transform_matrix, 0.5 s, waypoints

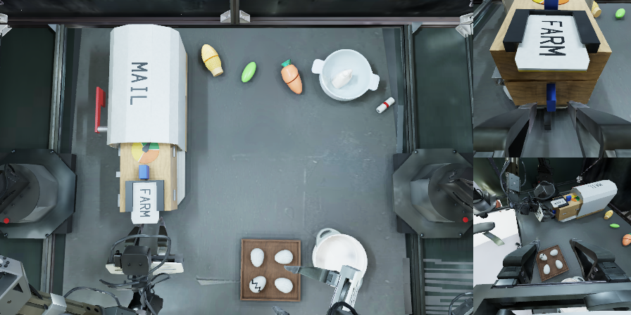R -163 -85 244, 29 82 -50, 94 -34 -1, 61. L -66 183 63, 87 1 -50, 1 -100 -1, 32. Camera -8 0 851, 11 -1 -99, 0 -100 1
right matrix: 0.175 0.941 0.289 -0.163 0.464 -0.337 0.819 -0.085 0.868 -0.009 -0.496 0.244; gripper: 0.061
left matrix: 0.498 0.008 0.867 -0.066 -0.002 -1.000 0.010 0.183 0.867 -0.007 -0.498 0.063; gripper: 0.032

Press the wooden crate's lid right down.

left matrix: 0.497 0.016 0.868 -0.079 0.003 -1.000 0.017 0.183 0.868 -0.006 -0.497 0.077; gripper: 0.036
